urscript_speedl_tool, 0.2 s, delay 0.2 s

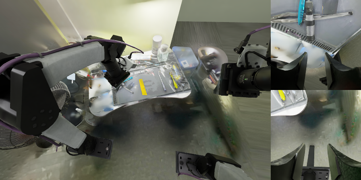R 297 381 171, 6 88 48, 99 -1 -12, 45. L -143 495 269, 6 100 4, 69 -1 -73, 35. Camera 564, -7 90 44, 100 8 0

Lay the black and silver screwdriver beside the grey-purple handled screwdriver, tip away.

speedl(in_tool([0.000, 0.000, 0.000, 0.00, 0.00, 0.00]), a=5) # right
rq_move(124) # right
speedl(in_tool([0.015, -0.009, 0.049, -0.03, 0.02, 0.04]), a=5) # left
rq_move(155) # left
